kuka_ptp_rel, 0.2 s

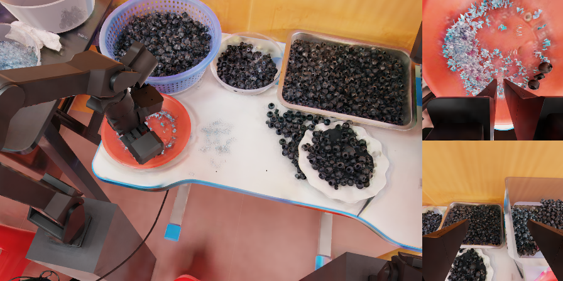R joints 0 68 75 -44 1 -1, 349 -309 298, 79 -2 -61, -1 -100 2, 86. L joints -17 82 42 -46 -1 22, 217 242 24, 8 0 -100, -64 -77 -5, 7. Camera -123 -3 712, 47 10 -88, 21 -98 0

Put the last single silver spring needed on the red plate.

L: PTP_REL {A1 0.13, A2 -0.01, A3 0.28, A4 -0.36, A5 0.20, A6 0.28}
L: GRIP(25.2)
